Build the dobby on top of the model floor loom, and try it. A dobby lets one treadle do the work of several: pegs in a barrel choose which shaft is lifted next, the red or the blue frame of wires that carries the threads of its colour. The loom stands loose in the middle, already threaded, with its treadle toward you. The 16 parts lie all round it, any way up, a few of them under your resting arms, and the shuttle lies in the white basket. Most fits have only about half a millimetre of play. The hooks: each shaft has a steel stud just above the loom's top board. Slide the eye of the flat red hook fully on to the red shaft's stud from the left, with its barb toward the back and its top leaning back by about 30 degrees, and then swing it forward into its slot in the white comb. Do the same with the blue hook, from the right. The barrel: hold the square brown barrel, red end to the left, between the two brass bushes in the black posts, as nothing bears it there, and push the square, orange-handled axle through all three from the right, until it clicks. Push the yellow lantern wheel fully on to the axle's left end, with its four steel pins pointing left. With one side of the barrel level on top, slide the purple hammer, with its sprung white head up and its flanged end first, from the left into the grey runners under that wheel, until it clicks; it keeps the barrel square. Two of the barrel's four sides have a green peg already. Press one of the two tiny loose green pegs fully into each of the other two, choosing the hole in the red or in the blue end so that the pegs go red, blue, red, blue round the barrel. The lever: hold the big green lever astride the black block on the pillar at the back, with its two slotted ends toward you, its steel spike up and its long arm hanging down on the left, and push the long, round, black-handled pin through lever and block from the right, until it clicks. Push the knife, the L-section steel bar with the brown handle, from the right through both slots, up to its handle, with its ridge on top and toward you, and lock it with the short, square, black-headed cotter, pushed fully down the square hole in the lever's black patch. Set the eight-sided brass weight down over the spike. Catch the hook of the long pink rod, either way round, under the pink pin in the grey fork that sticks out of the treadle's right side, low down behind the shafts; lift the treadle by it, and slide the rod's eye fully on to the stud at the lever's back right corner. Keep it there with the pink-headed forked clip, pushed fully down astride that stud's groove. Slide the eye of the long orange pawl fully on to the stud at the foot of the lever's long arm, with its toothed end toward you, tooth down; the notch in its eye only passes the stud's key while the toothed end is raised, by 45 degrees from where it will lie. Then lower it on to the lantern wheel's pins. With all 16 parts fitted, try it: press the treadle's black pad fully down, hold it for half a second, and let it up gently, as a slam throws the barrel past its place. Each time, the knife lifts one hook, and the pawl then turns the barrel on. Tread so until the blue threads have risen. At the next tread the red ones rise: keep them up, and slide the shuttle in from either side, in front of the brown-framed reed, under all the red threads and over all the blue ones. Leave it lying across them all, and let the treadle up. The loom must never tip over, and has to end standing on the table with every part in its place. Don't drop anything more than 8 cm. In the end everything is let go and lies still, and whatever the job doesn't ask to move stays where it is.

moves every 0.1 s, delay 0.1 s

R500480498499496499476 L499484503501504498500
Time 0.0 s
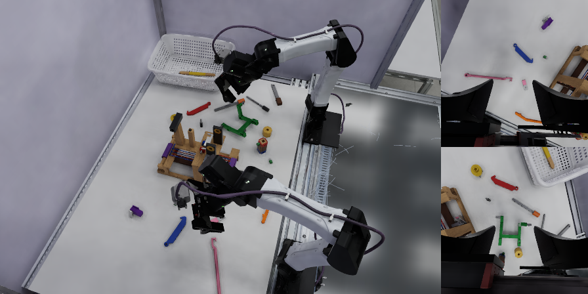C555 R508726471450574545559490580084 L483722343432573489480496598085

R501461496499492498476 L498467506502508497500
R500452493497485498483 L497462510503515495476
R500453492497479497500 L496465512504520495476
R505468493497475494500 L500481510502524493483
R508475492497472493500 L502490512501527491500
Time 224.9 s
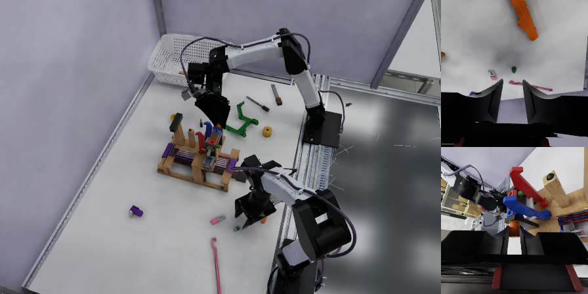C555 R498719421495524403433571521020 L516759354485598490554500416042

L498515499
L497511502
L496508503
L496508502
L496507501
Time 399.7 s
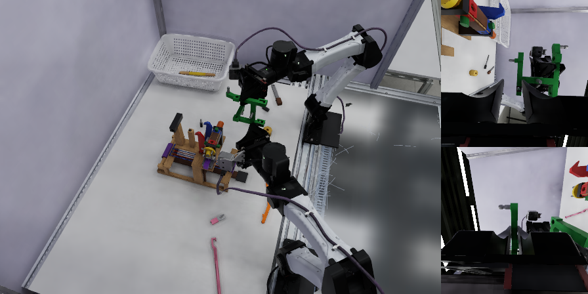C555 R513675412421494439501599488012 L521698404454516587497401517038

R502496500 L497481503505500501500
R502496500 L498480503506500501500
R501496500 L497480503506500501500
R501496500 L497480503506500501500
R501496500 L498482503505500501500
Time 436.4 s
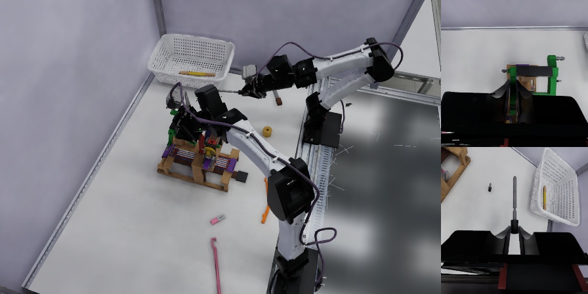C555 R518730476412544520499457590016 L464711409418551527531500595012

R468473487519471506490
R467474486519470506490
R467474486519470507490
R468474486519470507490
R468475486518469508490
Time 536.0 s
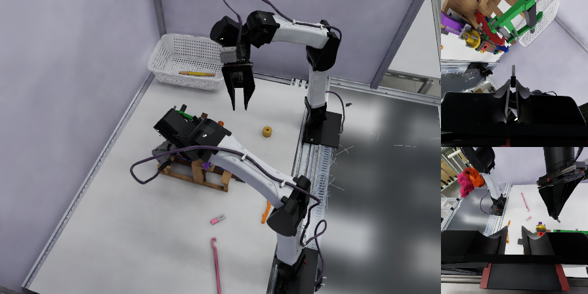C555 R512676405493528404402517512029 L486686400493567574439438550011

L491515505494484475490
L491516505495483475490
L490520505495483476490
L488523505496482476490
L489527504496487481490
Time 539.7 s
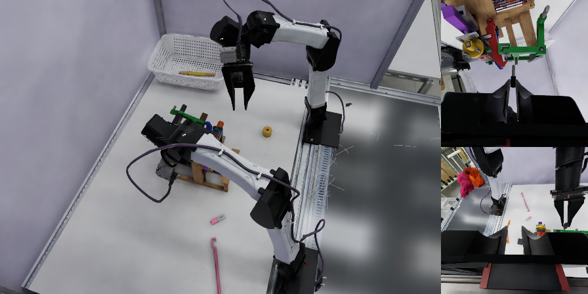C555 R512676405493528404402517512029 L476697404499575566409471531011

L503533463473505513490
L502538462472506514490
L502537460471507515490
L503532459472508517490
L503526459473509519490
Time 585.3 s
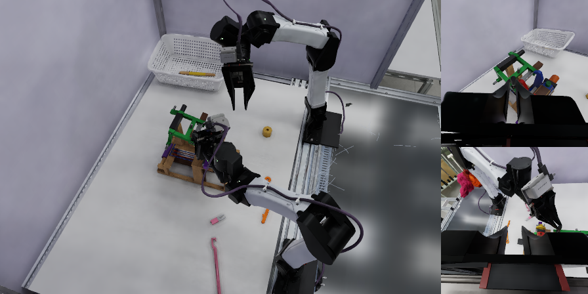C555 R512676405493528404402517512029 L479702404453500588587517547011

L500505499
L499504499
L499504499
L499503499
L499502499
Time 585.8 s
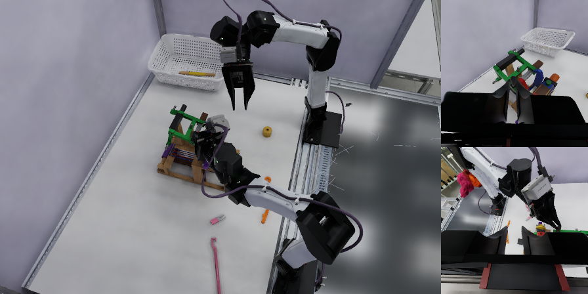C555 R512676405493528404402517512029 L479703404453500588587517547011

hold
L500502500
L499502500
L499503500
L499503500
L499503500
L499503500
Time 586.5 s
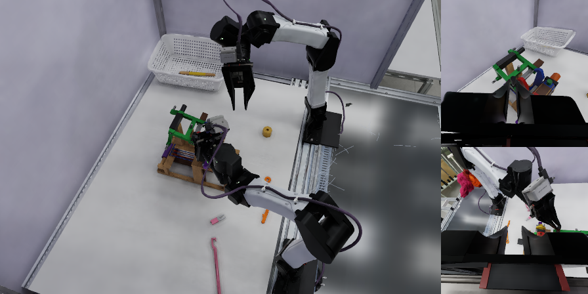C555 R512676405493528404402517512029 L479704404453501588587517547011

L499503500
L499503500
L500502500
L500502500
L499502500
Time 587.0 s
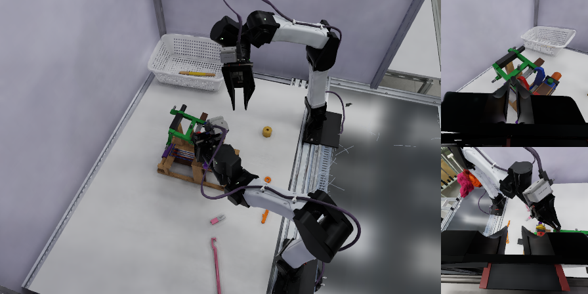C555 R512676405493528404402517512029 L479705404453501588587517547011

L499503500
L499504500
L499503500
L499503500
L499503500
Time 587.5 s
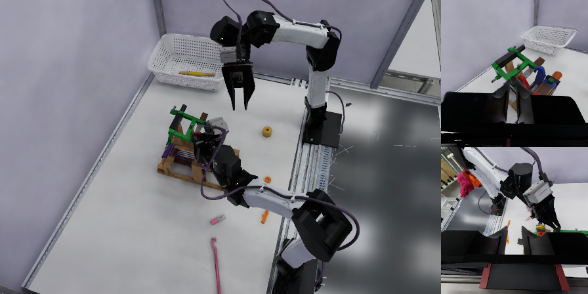C555 R512676405493528404402517512029 L479706404453501588587517547011

L499503500
L499502500
L499502500
L500502500
L500502500
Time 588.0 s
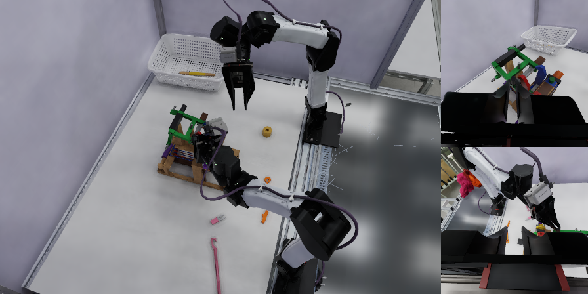C555 R512676405493528404402517512029 L479707404453501588587517547011

L499502500
L499503500
L499503500
L499503500
L499502500
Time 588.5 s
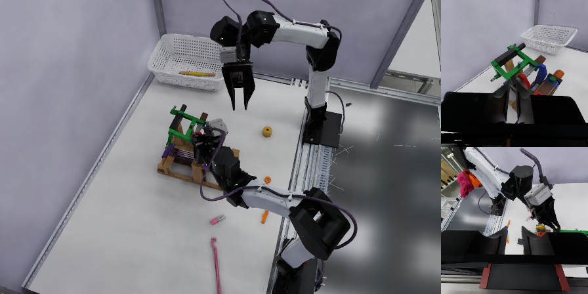C555 R512676405493528404402517512029 L478707405453501588587517547011

hold
L500502500
hold
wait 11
L500501500500500500514
L500501499500500500511
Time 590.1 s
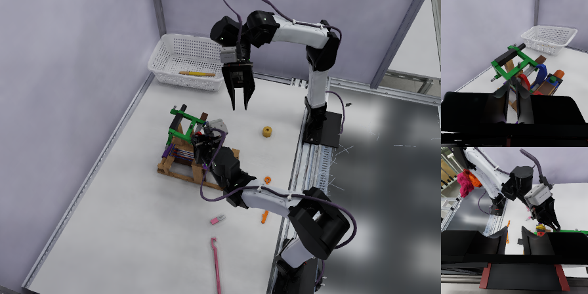C555 R512676405493528404402517512029 L478707405453500588587517547011

L500501499500500500510
hold
L500497500
L500496500
L500496500
L500496500
L502492496
L505487493
L508483489
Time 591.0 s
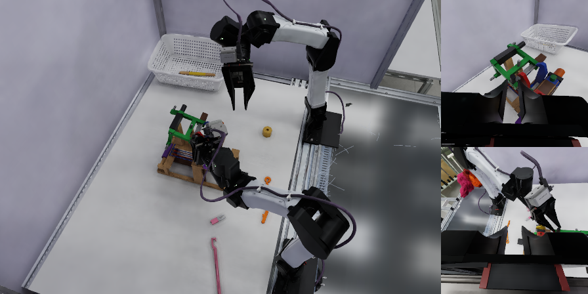C555 R512676405493528404402517512029 L478709404453501588587517547021

L512480486
L511484489
L508492493
L505502497498501498500
L503506498497501497500
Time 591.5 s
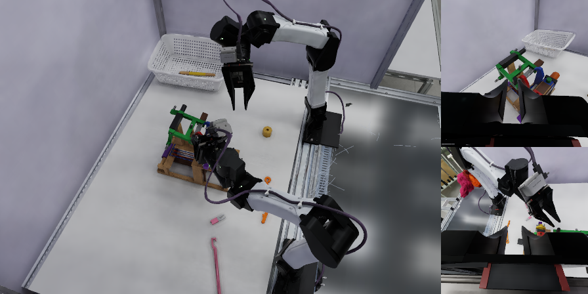C555 R512676405493528404402517512029 L480702401452498588586518548021

L503504498498501498500
L503502498
L503500499
L503498499
L502497499
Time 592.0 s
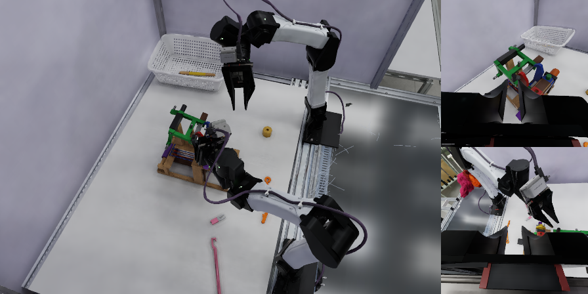C555 R512676405493528404402517512029 L481704401452501588587517547021

L501497500
L500498500
hold
hold
R506510510504501498537 L502493494
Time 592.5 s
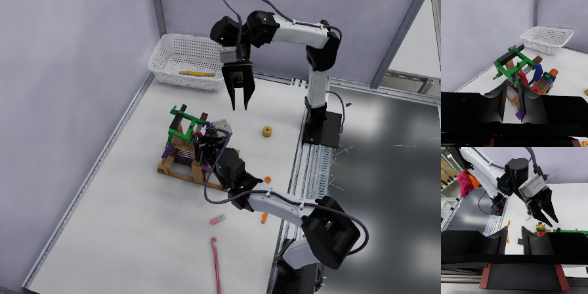C555 R512676405493528404402517512029 L481703401453501588587517546021

R512520520508501496536 L505487488500500499500
R515526525510502494525 L506483485
R518534526512503494500 L502485479500499497539
R520540524512503495500 L497492475499500494539
R523542523513503496500 L492497472498499491528
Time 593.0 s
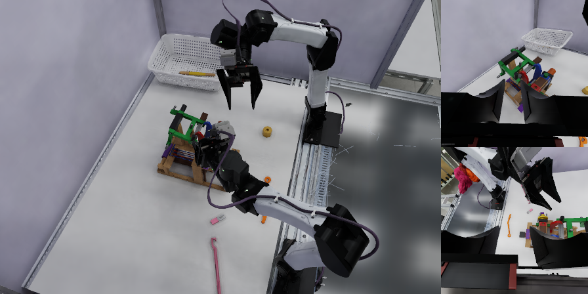C555 R515683411493535407404522516065 L482699395452500588586517547045

R521539525512503499500 L486504472499500487500
R518538527512503500500 L484508475500501485500
R517539528512504501500 L481512476501501483500
R516539529511503501500 L480519481502501482500
R516538529511503501500 L479524487503501480500
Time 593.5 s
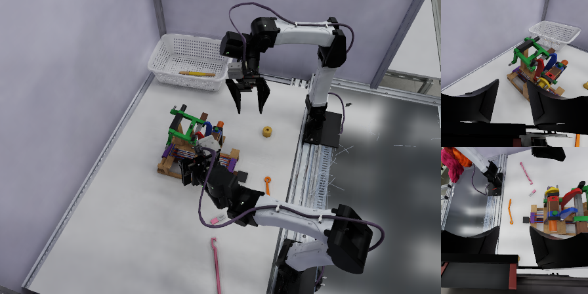C555 R522699421491547412406525524065 L475702381448508585585507552060

R514535529510503503500 L478528490504501480500
R515536529510502503500 L478527494505501481500
R516536530510502504500 L478525497505500482500
R515535530510502504500 L478522500506500483500
R516535530510501504500 L477521504507499485500
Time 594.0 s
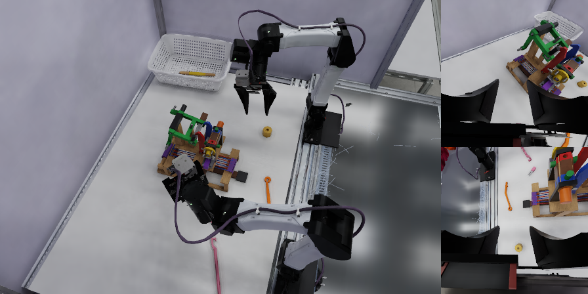C555 R529713431487556418408525531065 L467715375449519584583485554060

R517534530509501504500 L476522507507498486500
R518534529509501504500 L476524510507498486500
R519534529509501504500 L482512509506498491500
R520534529509500505500 L487500507505499496500
R520534529509500505500 L491490505504500500500
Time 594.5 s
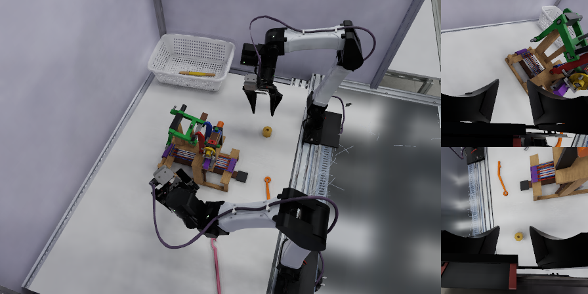C555 R536725442483563424410521538065 L461728376451526583576467555060

R522535529510500505500 L492488504503500502500
R523535528510499504500 L492489504503500502500
R523534527510499504500 L493491504503500502500
R521536527511499505500 L494493503
R519537525512499505500 L496497502
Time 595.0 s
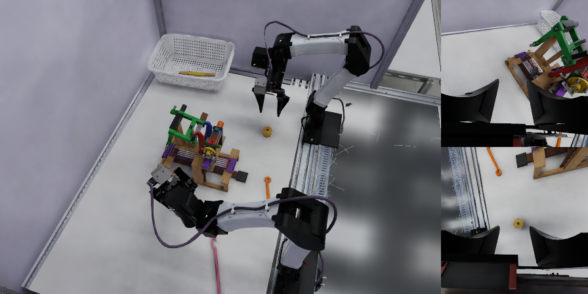C555 R544738453477569431412514544065 L460725377450523584576466555060

R517536522512498506500 L498501501
R512528518510498505500 L500502501
R505525509508497504500
R500522502506497503500
R498521497505498502500
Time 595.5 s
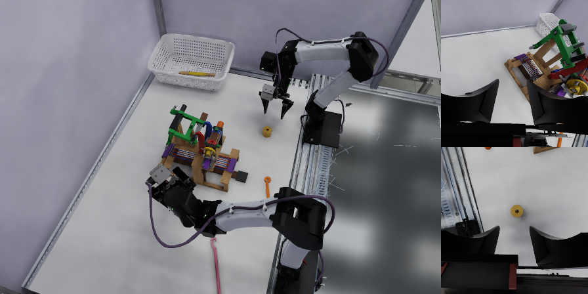C555 R549749459472574439412505547065 L459725378450522584577466554060

R497517496504498501500
R497514497503500501500
R498513497
R500513497
R501512496502501499500
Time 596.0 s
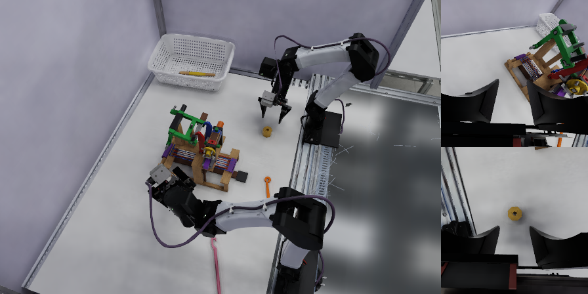C555 R548754458470575441411500545065 L459725378450522584577466554060

R500512497
R501510497
R502507499
R503505499
R504505499501501497500
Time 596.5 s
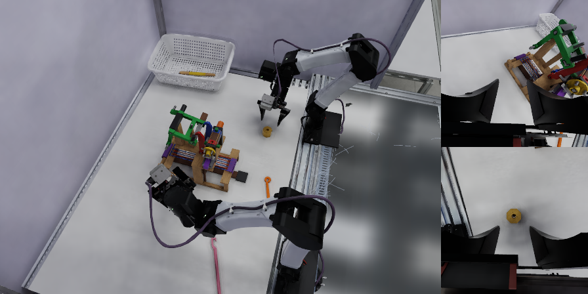C555 R547756457469575442411498545065 L459725378450522584577466554060

R505505499501501497500
R505505498501500497500
R505504499
R503502500
hold
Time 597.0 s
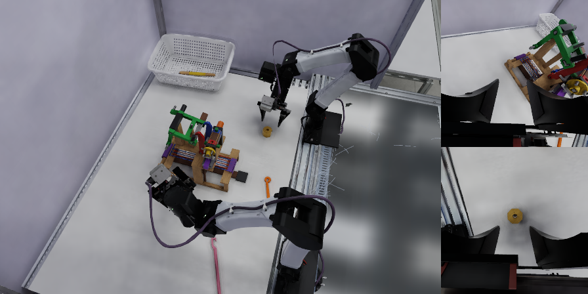C555 R548757457470576443411500545065 L459725378450522584577466554060

hold
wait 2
R499504497
R496508494500499500500
R494511492
R492512493
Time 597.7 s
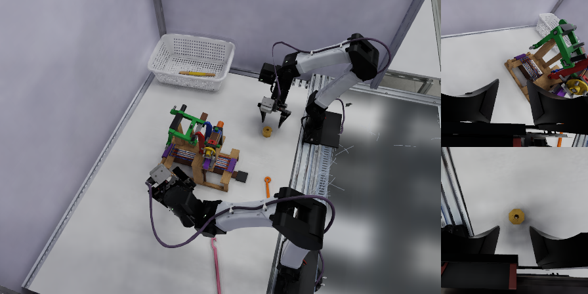C555 R548759456472577442411501545065 L459725378450522584577466554060

R491509496
R491507497
R491506497
R492506498
R493506498
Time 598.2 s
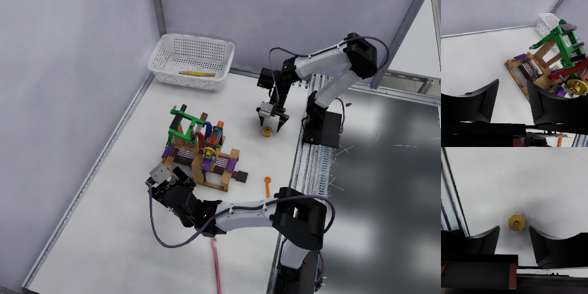C555 R547762454472577442410500544065 L459725378450522584577466554060

R493505498
R493505497
R494505497
R495504498
R495502499
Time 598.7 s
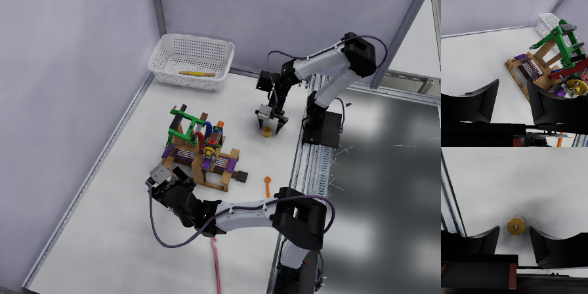C555 R546764452472577443410500545065 L459725378450522584577466554060

R496501500
R496501500
R496501500
R497501500
R497501500
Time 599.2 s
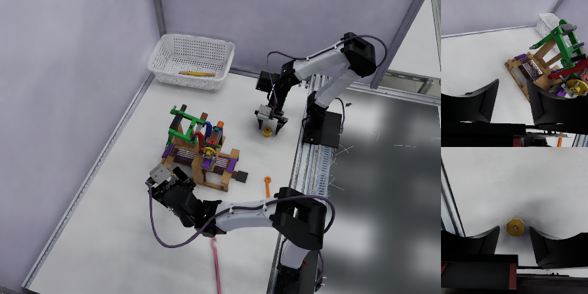C555 R545764452471577443411500545065 L459725378450522584577466555060

hold
hold
hold
R500500500500499500460
R500500500499499500460
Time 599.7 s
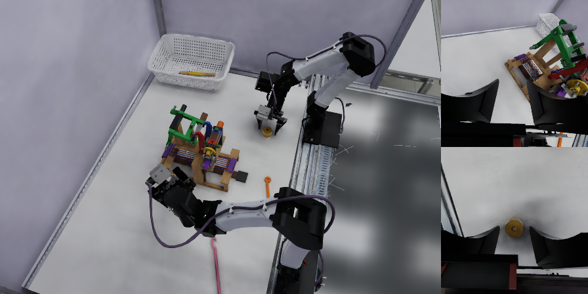C555 R545764452471577443411500545059 L459725378450522584577466555060

R500499500500499500460
R500499500500499500466
R500499500500500500466
R500499500500500500466
hold
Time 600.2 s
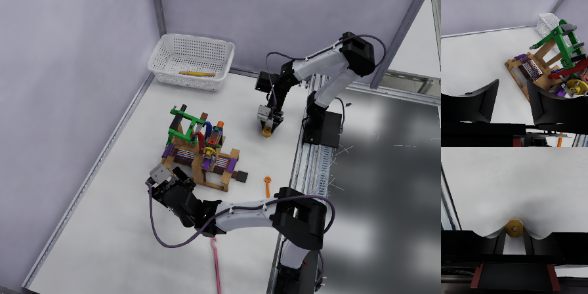C555 R545765452471577443411500545035 L459725378450522584577466555060

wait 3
R501495501
R501491503
R502485504
R500478505
R494466506
R490458507500499503490
R484450505499499502490
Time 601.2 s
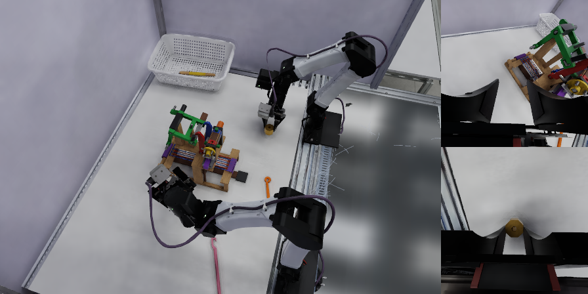C555 R546760453474578443411503545035 L459725378450522584576466555060

R482446502499499500490
R477442497
R473440494499499497490
R469439489499500497490
R467440486499502497490
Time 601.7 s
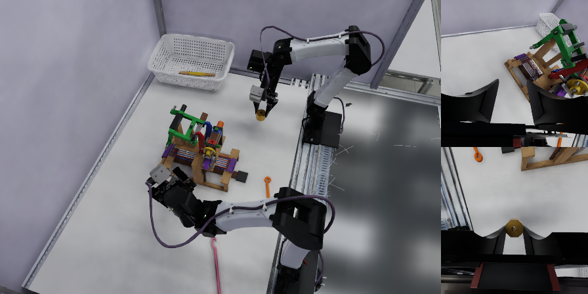C555 R535739454473578443410500543035 L459725378450522584576466555060

R466442484499504498490
R465443483500505499490
R463443481500506501490
R461443479500507503490
R461445477500508504490
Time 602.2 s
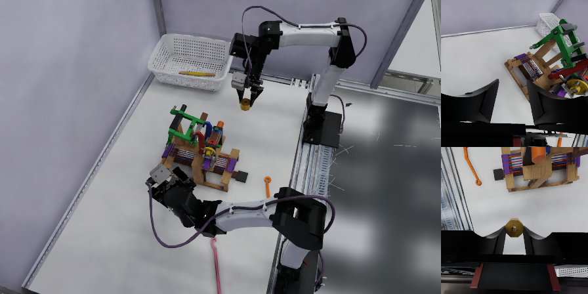C555 R519718448472578444409498542035 L459725378450522584576466555060

R460446475500508505490
R458449471500509506490
R457450469500510508490
R461458470499511508490
R465464472499511509490
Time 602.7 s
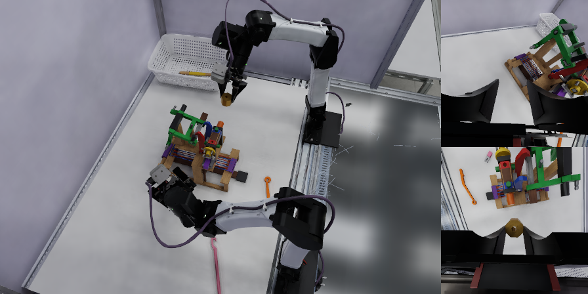C555 R502700436464577447412491547035 L459725378450522584576466555060

R467469474499511509490
R466473473499512510490
R463475471498512511490
R462478470498512512490
R460482470498512513490
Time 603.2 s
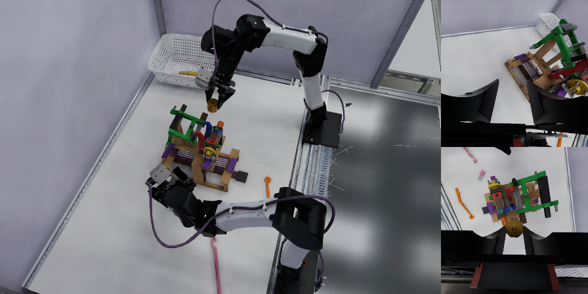C555 R491696424457576452416487553035 L459725378450522584576466555060

R461484473497511514490
R464484477497511514490
R467481482496510515490
R471480489496508515490
R475481494495506515490
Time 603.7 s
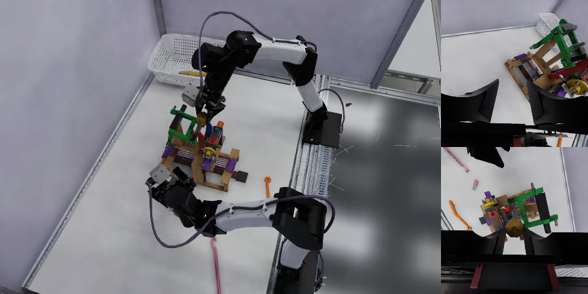C555 R483700415453577458421484559035 L459725378450522584576466555060

R478484497495505514490
R481486498495504512490
R484476499495504514490
R485469500494504516490
R485468501494504516490
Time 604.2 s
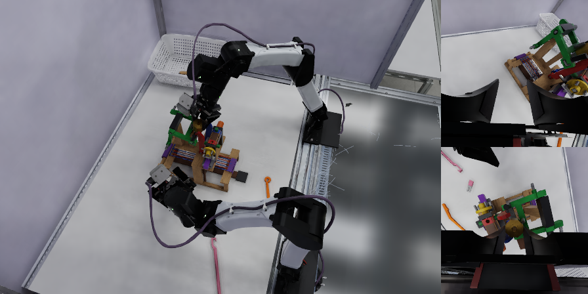C555 R480707414453578459422484560035 L459725378450522584576466555060

R484469501494504516490
R485469501495503515490
R485469501495503514490
R485469501495503514490
R485469501495503513490
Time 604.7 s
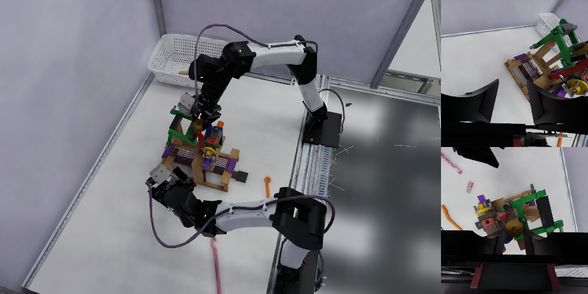C555 R480707414451577459422483561035 L459725378450522584576466555060

R485469501495503513490
R485469500495503513490
R486469499495503513490
R486470498495502513490
R486471498496502513490
R486477497496501511490
R485484497497501510490
R487492496498500507490
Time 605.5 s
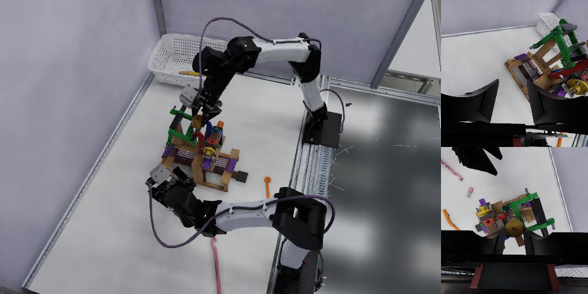C555 R479700414444571457425479563035 L459725378450522584576466555060

R497503499
R504510501502499496490
R507512502502499494490
R507510502502499495490
R507510501502499495490
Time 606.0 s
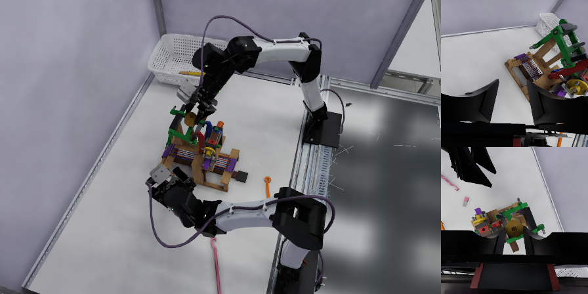C555 R475697413439566456428475564035 L459725378450522584576466555060

R506509501502499495490
R504508501501499496490
R502505500
R499503499
R498502498
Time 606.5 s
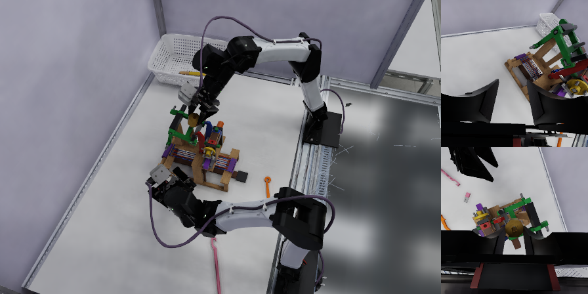C555 R477699414441569457427477564035 L459725378450522584576466555060

R497501497
R497500497
R497501498
R498500498
hold
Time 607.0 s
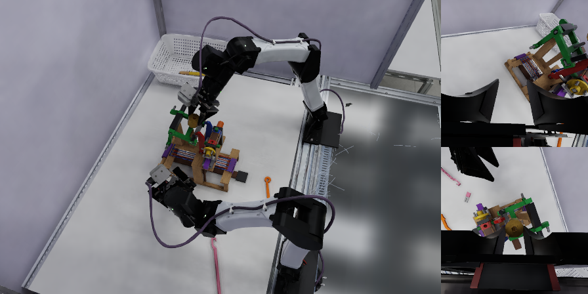C555 R477700414442569457426478563035 L459725378450522584576466555060

R499498499
R499498500
R498500500
R498502500
R497503501499500501490
R496505501
R496504501
R497505500
R499504499
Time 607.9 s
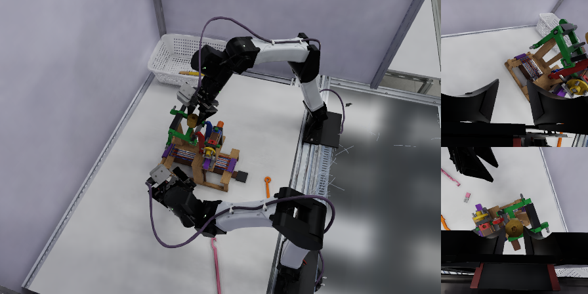C555 R476700414442569456426478563035 L459725378450522584576466555060

R499504499
R499504499
R499504499
R500503500
hold
R500498500
